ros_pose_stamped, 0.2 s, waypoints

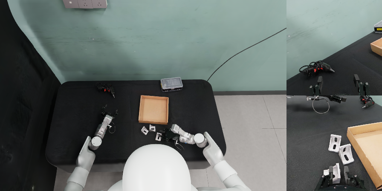R 417 -108 50, 33 84 -42, 94 -35 3, 24. L 579 224 96, 95 -30 -12, -32 -89 -33, 70. Camera -5 44 1288, 50 -3 -87, -3 -100 2
right_pose: {position: {x: 0.4174, y: -0.1085, z: 0.0503}, orientation: {x: -0.688, y: -0.488, z: -0.449, w: 0.294}}
right_gripper: {position: 0.0245}
left_pose: {position: {x: 0.5785, y: 0.2242, z: 0.0962}, orientation: {x: -0.709, y: 0.235, z: -0.665, w: 0.010}}
left_gripper: {position: 0.0698}

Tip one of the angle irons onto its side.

right_pose: {position: {x: 0.4194, y: -0.1057, z: 0.0472}, orientation: {x: -0.688, y: -0.487, z: -0.450, w: 0.293}}
right_gripper: {position: 0.0243}
